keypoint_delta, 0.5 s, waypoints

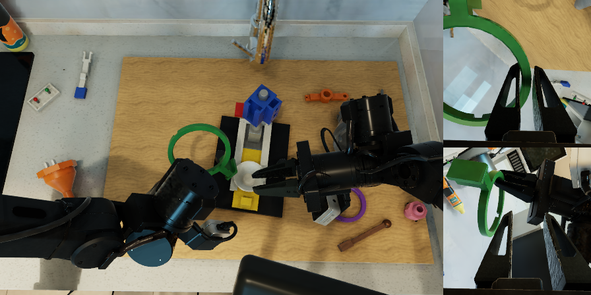R 60 516 144, -97 25 -7, -5 -47 -88, 25. L -68 554 174, 9 70 70, -70 55 -45, 8. Camera 706, 0 93 36, 100 0 0

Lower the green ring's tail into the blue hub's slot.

R500500500499498496500502504 L502491462520481518515495500
